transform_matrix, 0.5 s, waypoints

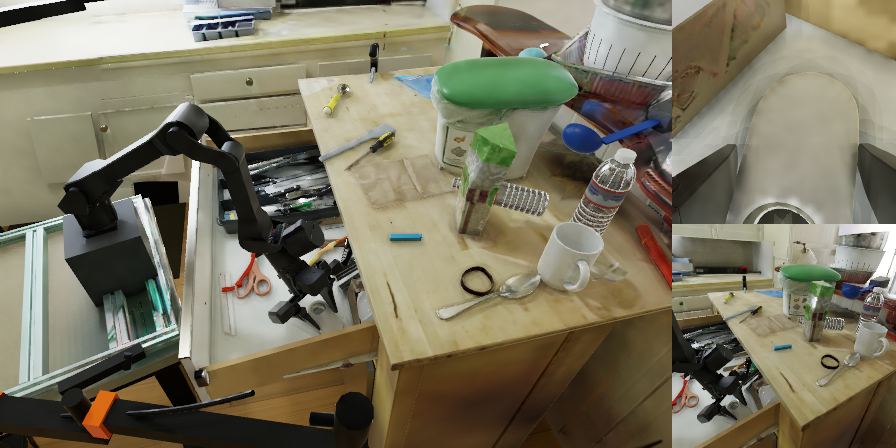R 367 -313 -174, 30 -63 -72, -93 -36 -7, 49. Camera 147 -796 587, 34 66 -68, 89 -46 -1
matrix: 0.214 -0.931 0.297 0.367 -0.690 -0.359 -0.629 -0.313 0.692 -0.071 -0.718 -0.174; gripper: 0.049

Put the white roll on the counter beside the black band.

matrix: 0.313 -0.860 0.403 0.353 -0.644 -0.504 -0.576 -0.335 0.698 -0.079 -0.712 0.023; gripper: 0.032
